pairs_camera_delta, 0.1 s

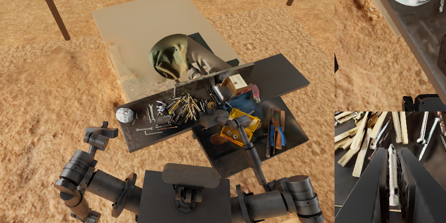R 238 20 1370, -33 -17 93, 89 -38 24, 5. L -339 106 1257, 6 -4 100, 100 8 -6, 78. Camera 1240, 0 -53 -85

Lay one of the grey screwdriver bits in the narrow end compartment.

R: position x=-5 y=+5 z=-11 rotation rx=+0.0 ry=+0.0 rz=+0.1 grip=-4 | L: position x=+0 y=+0 z=+0 rotation rx=+0.0 ry=-0.1 rz=+0.0
